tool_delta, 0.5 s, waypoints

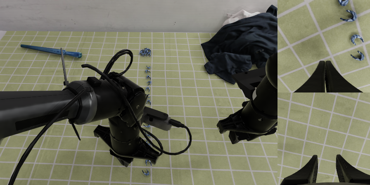R 220 437 275, -2 99 13, 98 0 21, 28. L -32 495 249, -2 100 -1, 89 2 -46, 0. Camera 525, -1 73 68, 100 1 0

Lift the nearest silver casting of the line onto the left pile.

R499500501500500500499 L472511488498501499527
